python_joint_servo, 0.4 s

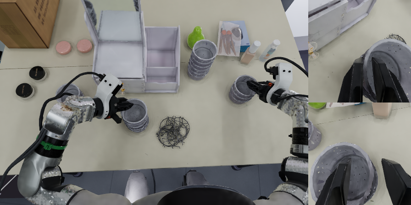R joints -43 -50 6 30 55 55 17, 398 -253 71, 71 27 -65, 10 -95 -29, 37. L joints -34 72 -11 -11 -71 65 -30, 292 146 113, 39 -64 -66, -65 -70 30, 11. Camera 70 62 694, 37 2 -93, 5 -100 0
right.servo_j([-0.751, -0.864, 0.107, 0.523, 0.961, 0.963, 0.292])
right.gripper.move(0.037)
left.servo_j([-0.598, 1.261, -0.183, -0.191, -1.234, 1.140, -0.521])
left.gripper.move(0.011)

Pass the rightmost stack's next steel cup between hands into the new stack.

right.gripper.move(0.033)
left.servo_j([-0.596, 1.261, -0.183, -0.191, -1.231, 1.137, -0.525])
left.gripper.move(0.000)
